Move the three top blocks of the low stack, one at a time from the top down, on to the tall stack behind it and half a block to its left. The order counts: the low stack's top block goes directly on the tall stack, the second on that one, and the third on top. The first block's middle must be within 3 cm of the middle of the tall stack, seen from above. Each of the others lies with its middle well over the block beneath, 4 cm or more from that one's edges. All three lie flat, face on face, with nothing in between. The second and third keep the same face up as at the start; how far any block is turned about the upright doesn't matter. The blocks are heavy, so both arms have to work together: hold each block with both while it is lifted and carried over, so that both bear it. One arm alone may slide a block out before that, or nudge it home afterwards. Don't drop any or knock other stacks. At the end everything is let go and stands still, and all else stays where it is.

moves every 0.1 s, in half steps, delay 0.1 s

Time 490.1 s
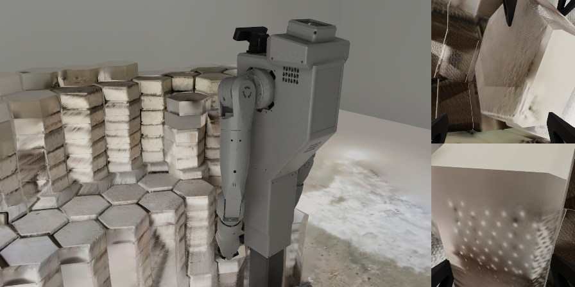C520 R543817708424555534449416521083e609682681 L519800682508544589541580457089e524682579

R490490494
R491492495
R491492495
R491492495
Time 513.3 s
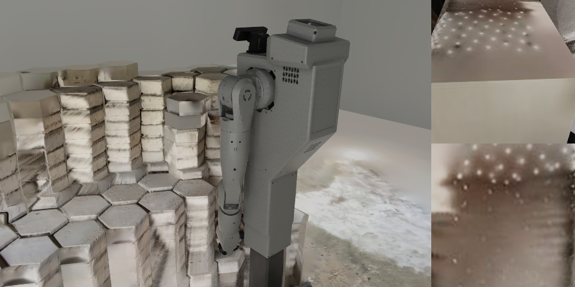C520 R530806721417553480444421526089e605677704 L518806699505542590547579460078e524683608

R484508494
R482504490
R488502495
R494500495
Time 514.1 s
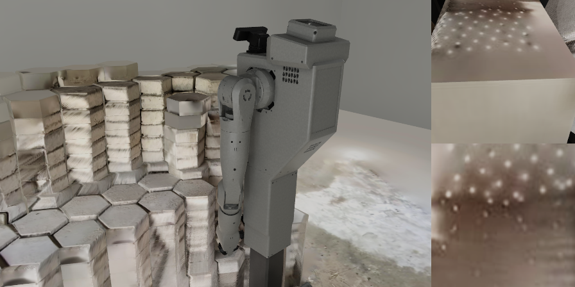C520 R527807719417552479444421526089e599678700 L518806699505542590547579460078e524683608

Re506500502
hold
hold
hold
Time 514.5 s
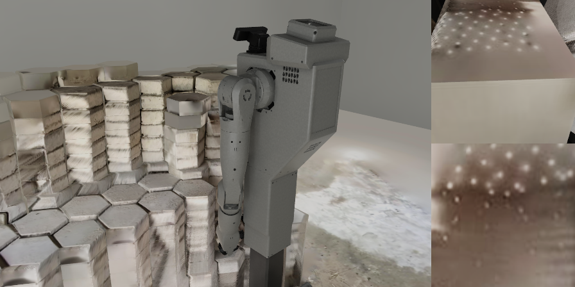C520 R527807720417552480444421526089e599678700 L518806699505542590547579460078e524683608

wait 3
R501502498500500500460
R500500500500500500460
R500500497500500500460e507500504
R501502498500500497460
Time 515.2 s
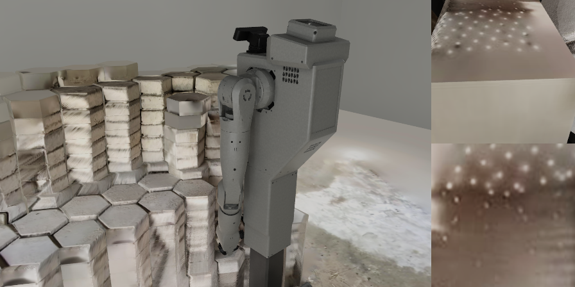C520 R527807720417552480444421526078e599678700 L518805699505542591547579461078e524683608

R500502500500500497460
R499498502499500502490
R494492500499502504490
R492486504500504506490e515498507
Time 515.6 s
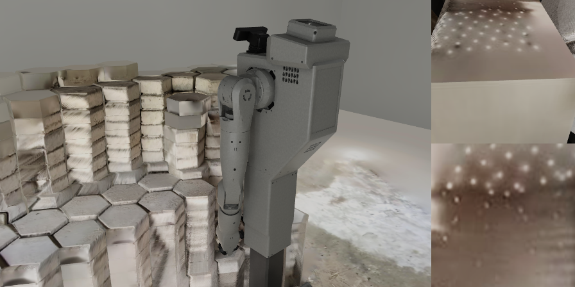C520 R527807720417552480444421526077e600678700 L518805699505542591547579461078e524683608

R492484504501504508490
R491482505499504510490
R491480505498504509460
R492484504498502506460
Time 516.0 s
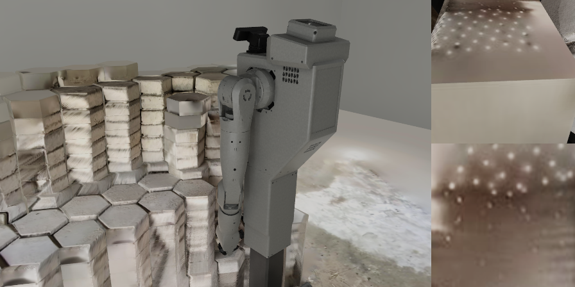C520 R527806720416551481445420525075e602678701 L518805699505542591549578461078e524683608

R492484504496502507460
R492484504496502507490
R490482502495502509490
R492484504496502507490
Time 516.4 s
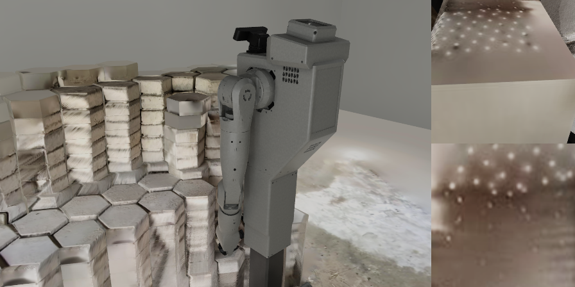C520 R527806720416552481445420525075e603677701 L518806699504542591549578461078e524683608

R492484504496502507490
R492484504496502507490
R493486505496502507490
R495488503498502506490
R493488502498502506490
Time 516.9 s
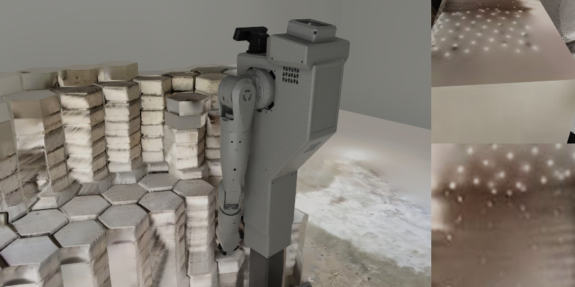C520 R527806720416551481445420525074e603677701 L518806699504542591549578461078e524683608

R495488503498502506490
R495488503498502506490
R495488503498502506490
R495488503498502506490
R495488503498502506490
R495488503498502506490
R495488503498502506490
R496480502499504507490 L500494500503504505490
R499472502501504508490 L502486501505504507490
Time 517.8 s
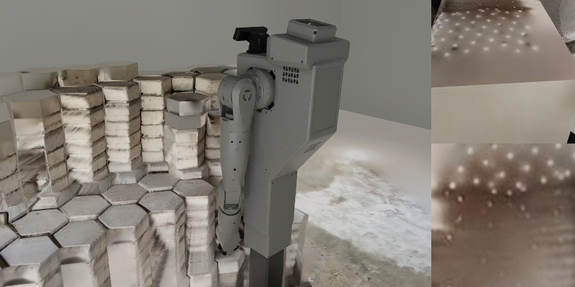C520 R527806720416552482445420525074e604677702 L518806699504542591549578461078e525683607

R499466502503506513490 L502480501508506506490
R493460502504504514490 L497476497509504508490
R480458502507504514490 L484474497514502509490
R468452504508502515490 L472468500515500510490
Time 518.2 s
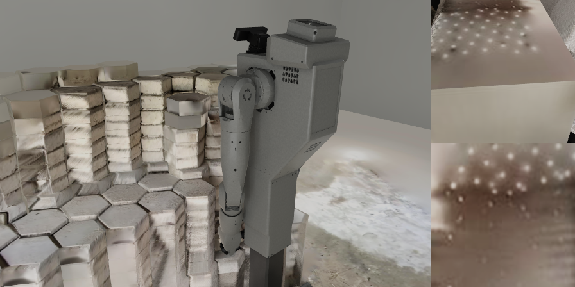C520 R533805718416552485446421527074e614676705 L522805698508542590548578459078e525683604

R465450510509504518490 L466466503515500513490
R464448509509504518490 L468462504515500513490
R471446507509506521490 L473460504515500513490
R475446505509506521490 L477458502518500513490
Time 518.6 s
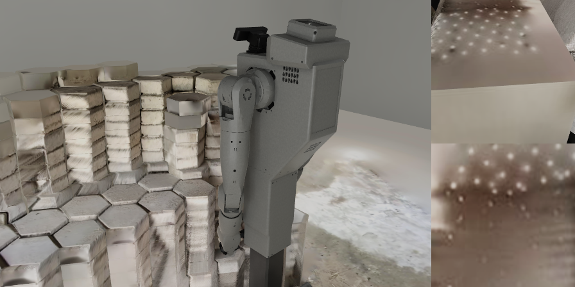C520 R532801718415551489448419526074e620674707 L521802697509539592545580461078e525683599

R478442505510508522490 L479454500520502514490
R476436503509508523490 L477450502521502515490
R475426505512510526490 L475438505524502518490
R474420507515512528490 L474432507527500518490
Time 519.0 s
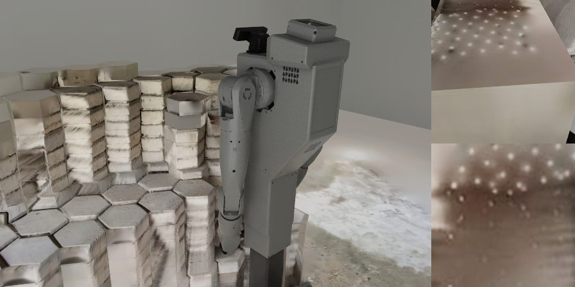C520 R535798716413549494452416525074e627673708 L523798696511536593540583462077e524683594

R475410505517514533490e547490490 L472420505530500520490
R478404505517514535490e548492486 L473414504532500521490
R480394502519514537490 L475402502532504521490
R482386500517512535490 L476396503529506519490
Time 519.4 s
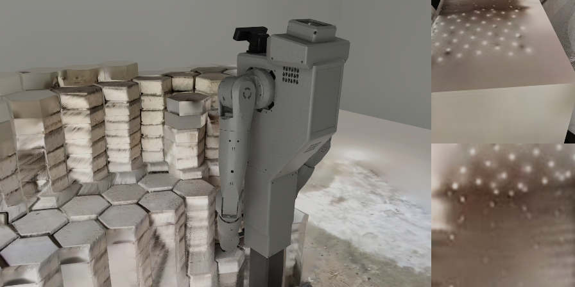C520 R537788714409540505462410523074e637670706 L524789695514529595528591469076e522682584

R477380502519510534490 L473388504529504519490
R475376508520508535490 L474386507529502519490
R474374509520508535490e547482490 L472384508530500517490
R475374508523508535490e547484485 L472382508530500517490
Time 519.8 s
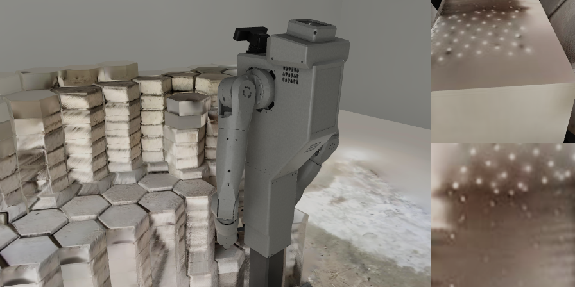C520 R539776712406531513472406520074e647666706 L525776694518524595518595473076e518680572

R478372505521508534490 L474380507530502517490
R478370505521504531490 L476380503530500514490
R475368508521502528490 L476378506528498510490
R473364514521502528490e543474499 L474374509528496510490
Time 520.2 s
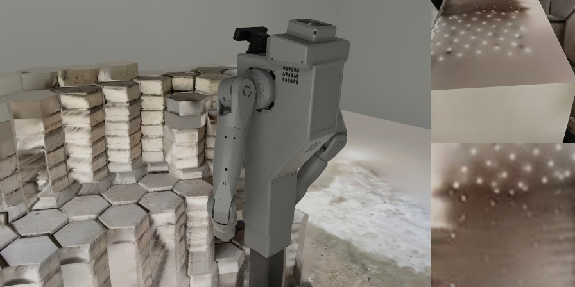C520 R540763710405523519480403516074e656662704 L525763693521519596510597478076e514677563

R470360517522502529490e541474495 L471370512528498510490
R471360512522502529490 L471368510529498512490
R474360509521502528490 L474370507528498510490
R475360511522502526490 L476370506528496510490
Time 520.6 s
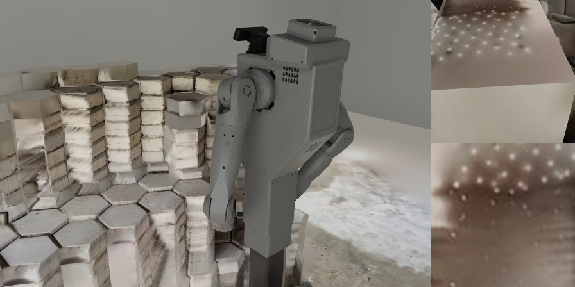C520 R540750710404518521484402513074e663658704 L525750693523517596506598482076e511674556

R473356514522502526490e533472504 L475366508529496509490
R472354515524502528490e531472503 L471364510529496509490
R470352514522500526490 L469362508528496508490e464476465
R470352514521500525490 L471362507528494508490
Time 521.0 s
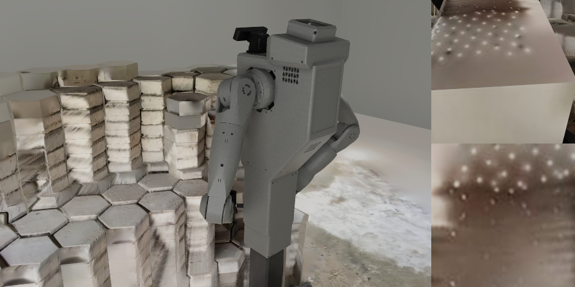C520 R540735709404515523487401510074e670651705 L525735692524514596502599485076e508670548

R472350515521500525490 L472360505526494506490
R472348515522500526490e525468513 L471358507528494508490
R472348515522500526490e525468511 L471358507528494508490
R473348514522500526490 L472356505528494508490
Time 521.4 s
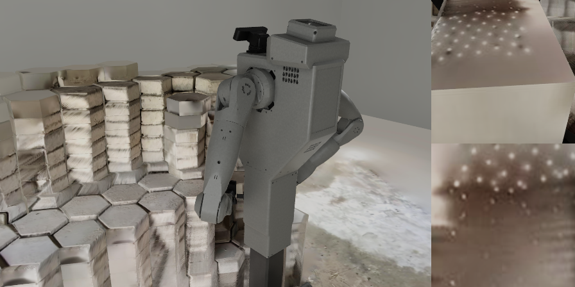C520 R540721709403513523489401509074e675645708 L524721692524513596500599487076e504666542

R476362513521500525490 L475372505526496506490
R476378513522500524490 L475388505525496505490
R474402515520502522490 L474412507525494505490
R476416516520502522490 L475426508523494504490
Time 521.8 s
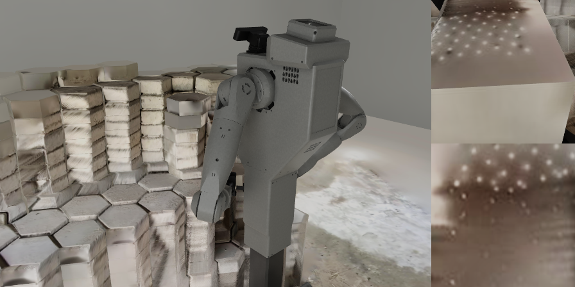C520 R539710708403511522491401507074e678640710 L524710692524511596499599489076e502663539

R476424516519502521490 L477434509523494504490
R475424518520502522490 L475434511523494504490
R475422518520502522490 L474434512525494505490
R476422519520502522490 L475434511525494505490
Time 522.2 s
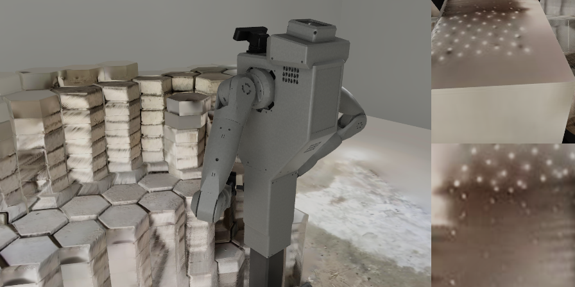C520 R539709708403511523490401507074e679640710 L524709691524511596499599488076e502663538

R477430518516500521490 L475434511523494504490
R479434516516500521490 L475438511522494505490
R481440513513500519490 L477440509520494504490
R483446511511500517490 L481450507519496503490
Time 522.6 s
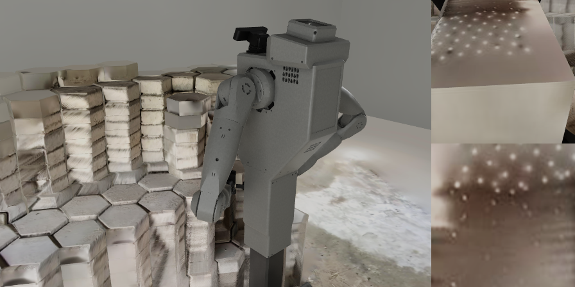C520 R538707709403508523492400504074e679640710 L523707692523509597498600491076e501663538

R487452510510500516490 L482456506517496501490
R488458508508500515490 L483458504516496500490
R489460507507502514490 L486464504513496500490
R492466506505502512490 L486466504513496500490
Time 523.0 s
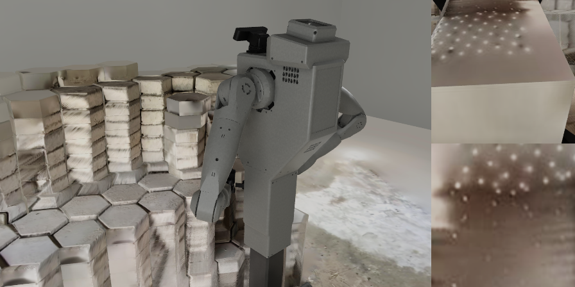C520 R537705709403506523494400501074e679640710 L522705692523507597497600494075e501662538

R492470506504502511490 L489472504510498501490
R495474506504500511490 L490476502510498501490
R496476505504500511490 L492476504508498499490
R496476505504500511490 L492478504508498499490
R496476505504500511490 L492478504508498499490
R496476505502500510490 L492480504508498499490
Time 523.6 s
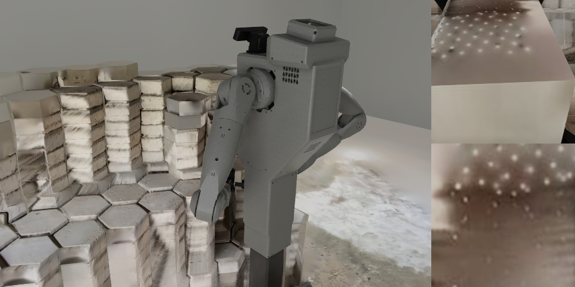C520 R537704710403505523495400500074e678640711 L522704692522505597497600495075e501662538

R497478503502502510490 L492480504507498501490
R497480503502502510490 L493482502507498501490
R499480502502500510490 L495482503507498501490
R500482503502500510490 L493484502506498500490
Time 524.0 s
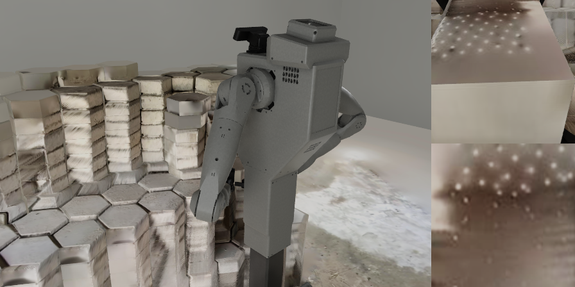C520 R536703710403504523495400500074e678640711 L521703693522505597497600496075e501662538

R499482502502500510490 L495484503506498500490
R499482502502500510490 L495484503506498500490
R499482502502500510490 L495484503506498500490
R500482503502500510490 L493486502506498500490
R502482501502500510490 L493486502506498500490
R500482500502500510490 L495484503506498500490
R499482502502500510490 L495484503506498500490
R499482502502500510490 L495486503
R502482501502500510490 L495484503506498500490
R500468500502500510490 L493470502507498501490
R500454500504500511490 L494458500507498501490
R500436500504500511490 L493440499509498502490
R498428499505500509490 L494430498509498502490
R501418496505500509490 L494420495510500503490
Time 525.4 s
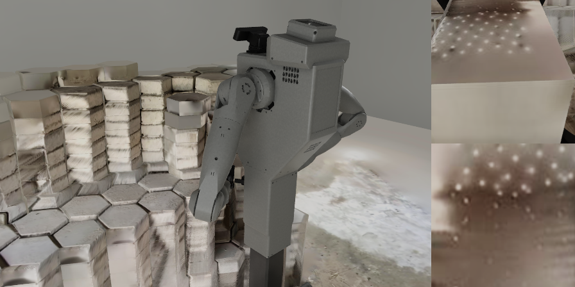C520 R536697710403502523498400499074e679637712 L521697693522503598496600498075e500661537

R501416496505500509490 L494416495510500503490
R501412496505500509490 L495412493507498504490
R501410496505500507490 L492410494507498504490
R501410496505500507490 L494408492509498502490
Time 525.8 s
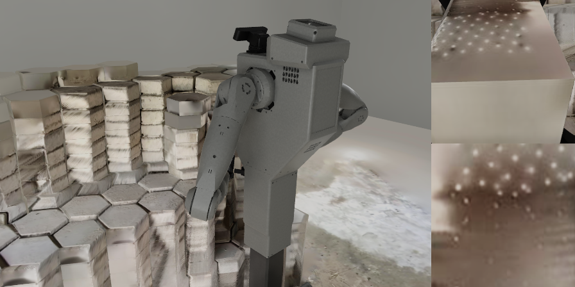C520 R536682710403497524502400495074e682631716 L521683693522500597493600501075e497658534

R500412497505500504490 L492410494509498502490
R497412497505500504490 L492410494506498502490
R498412499505500504490 L491410495506498502490
R498412499 L491410495507498504490
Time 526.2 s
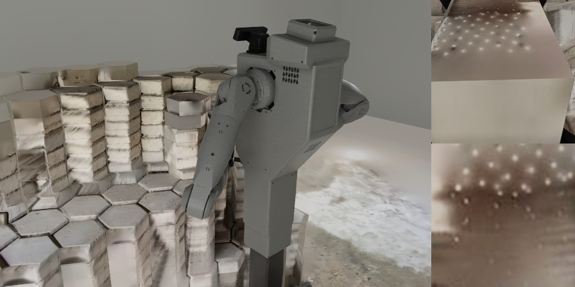C520 R535666710403494523504400493073e684623721 L520667692523498597492600504075e494655532

R498412499505500504490e510460516 L490410494507496504490
R498414499e508462515 L490410494507496504490
R500416500505502504490 L488410495507496504490
R500418500 L490412494506498502490
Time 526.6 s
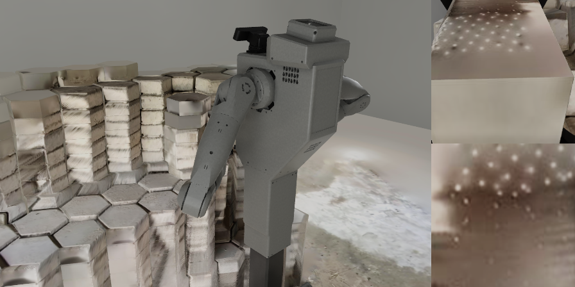C520 R535652710403492522506401491073e685617724 L520652692523496597491599506075e491654531

R499416502503502503490 L488410495506498502490
R500412503505502504490 L488406498507496504490
R499408504508502506490 L488402498510496506490
R500410506508502506490 L488404498510496506490
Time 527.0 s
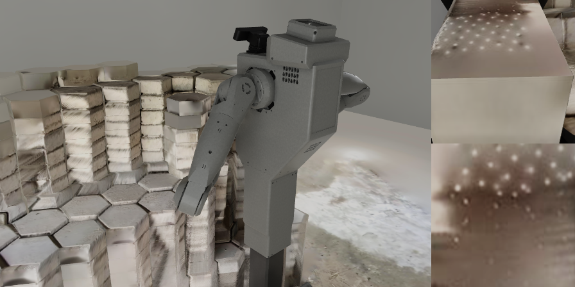C520 R534635709403491522507401490073e685607729 L520636691523496597490599507074e487653532

R500414506507502504490 L487408500509496505490
R502420507507504504490 L489414501509496505490
R502424507507504504490 L487416503509496505490
R501426508507504504490 L485420503509494505490
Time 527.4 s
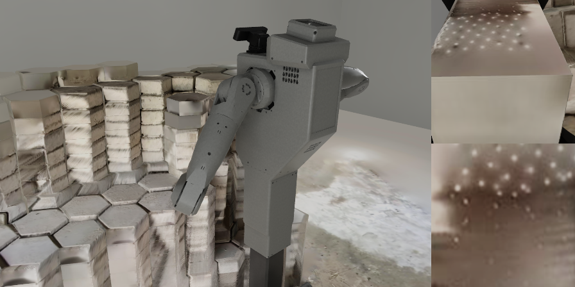C520 R534619709403488521509401488073e684596735 L519620691524493597488599510074e484655536

R499428507506504502490 L485422503507494504490
R495432506506504505490 L480424502507494504490
R492434506506504505490 L479426500506494505490
R485438506507502504490e494500508 L472432500506494505490
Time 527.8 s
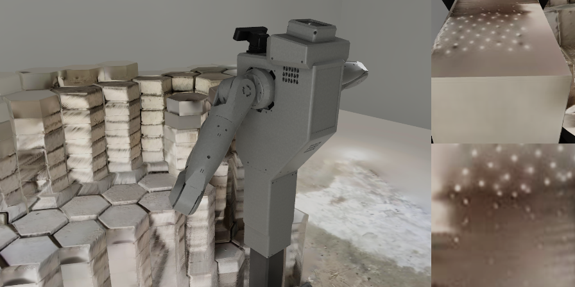C520 R533606709403487522510401487073e683588738 L518607691524492597487599511074e481659543

R481442505506502502490 L469436500507494504490
R475448505506502502490 L463442500506494502490
R472454505 L459446502504494501490
R468466507 L452458504503494500490
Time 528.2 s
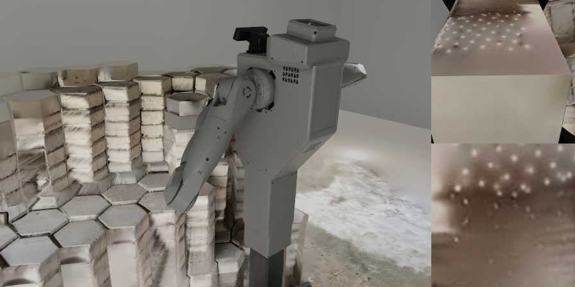C520 R529595708403485521512402486073e681592739 L515596690524492597485598512074e476660550

R465470504503504497490e464648483 L449462504504494498490
R459478505501506496490e446664481 L444470505503494497490
R454486508500506494490e429664485 L438478508503492497490
R446494512498506493490e411656491 L432488513501490496490
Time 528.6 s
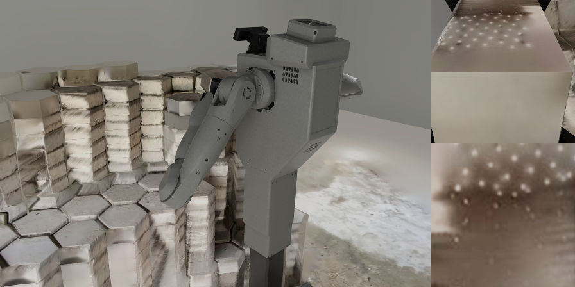C520 R524589708403484520514402486073e676610738 L510590689526492596485598512074e471659552

R439500517498506490490e400644497 L426494516500490494490
R434506520498504490490e392632501 L424496519500490494490
R434506520498504490490e391616502 L422498518500488494490
R436508520498504490490e395596503 L424498519501488496490
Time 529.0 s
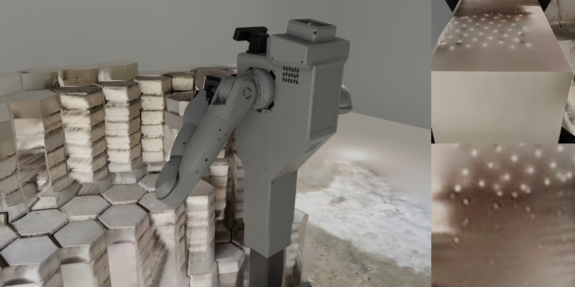C520 R517588708403485521513402488073e666628737 L502588690526493596487599510074e468656552

R439508519499504489490e403576507 L426500519500490494490
R500500500500500500490 L500500500500500500490
R500500500500500500490 L500500500500500500490
R500496500 L497492500
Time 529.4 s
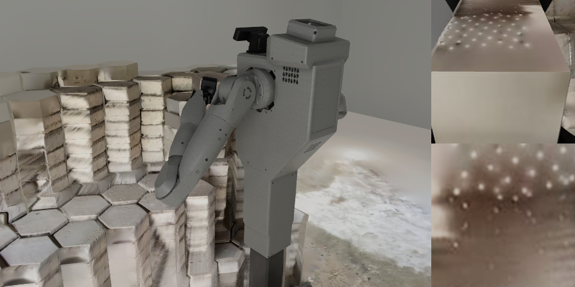C520 R514590709403489523510401493073e660634737 L500590690523496597489599507074e467655551

R508500499 L504496501
R518504500 L514500502
R523500498 L517498499
R524496497505500504490 L517494499505500504490
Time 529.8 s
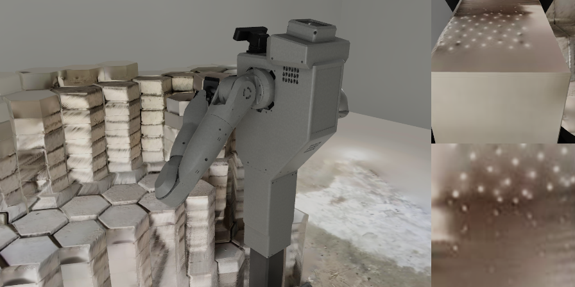C520 R516590709403491523508401494073e663632737 L502590690523496597491599506074e468656551

R523494498506500505490 L517492499505500507490
R523496498505500504490 L516494500503498505490
R524496497505498504490 L517494501503498505490
R525496495 L518494500505500504490
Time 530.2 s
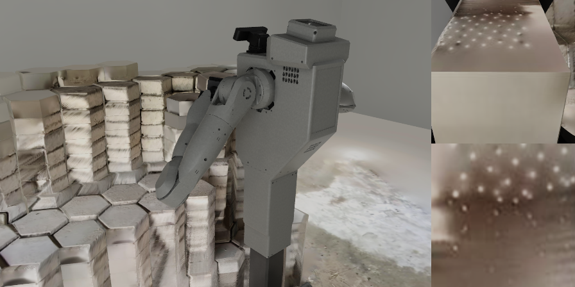C520 R521590708403490523509401495073e671623736 L507590689523497597491599506074e468657553

R528492492506500502490 L521492497505500504490
R530490489505502504490 L522490495505500504490
R534484484505504504490 L526484491506500505490
R525480482505504504490e524448499 L517480489507498504490
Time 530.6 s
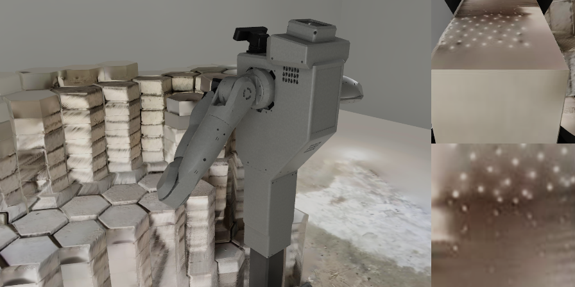C520 R525592709403490521509401495073e678612735 L511592690523498597490599505074e469659555

R521476481506502502490e516460500 L513476488507500504490
R521474478506502502490e516462500 L513474485507500504490
R521474478e516462500 L513476485507500504490
R520476480e514460502 L513476485506500502490
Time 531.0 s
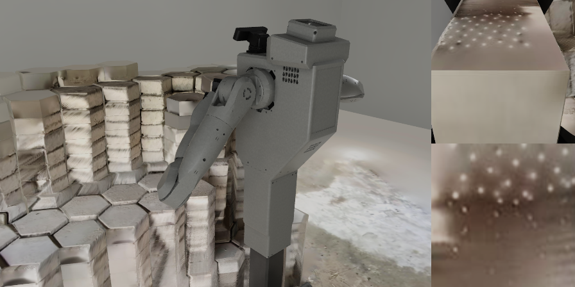C520 R525592709403489522510401494073e679611735 L511592690523497597489599505074e470659555

R520480480e516460503 L513478485506502502490
R520482480e516458503 L512480486
R521482481e516458503 L512480486
R521484481e516458503 L512482486
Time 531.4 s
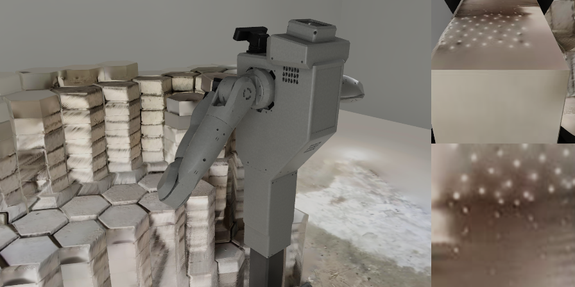C520 R525592709403488522511401493074e679612735 L511591690523497597489599506074e470659555

R521484481e516458503 L512482486
R520484483e516458503 L512482486
R498488490500498503490 L506480487
R493486489 L500480487
R489486491 L497480487
R490490494497500500490 L496482489503502497490
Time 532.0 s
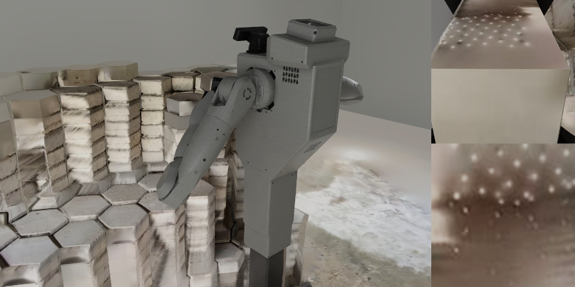C520 R524590709403486521512401492074e677615735 L511590689523496597488599507074e469659555

R487492494e470558493 L494484492
R485492496498502499490e465562494 L490486494
R484494497 L487488497501502496490
R481498497495502496490 L484490497
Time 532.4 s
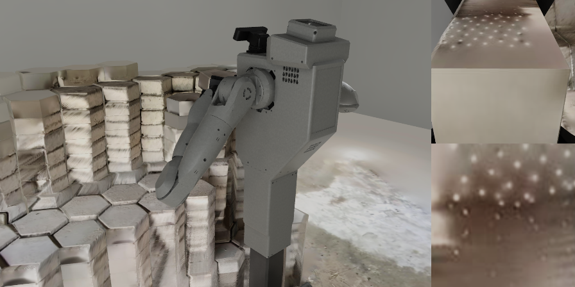C520 R522588708404485522513401491074e672625734 L508588688523496597487599507074e468657554

R479500500495502496490 L482492500501504496490
R477502502495502493490 L477494502500504494490
R472504505495502493490 L474496507500504494490
R469506506495502493490e439560498 L469498508500504494490
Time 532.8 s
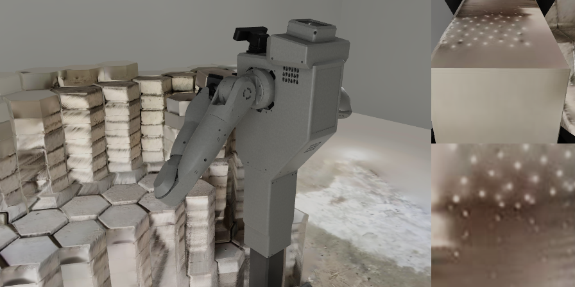C520 R519586707404486523513401492074e664634734 L505586687524496597488599507074e466656553

R464506509495504493490e431566495 L463498510500504494490
R460510511494502495490 L458500509500504494490
R453512513494500495490 L453502513498504496490
R449512517495500496490 L452502514498502496490
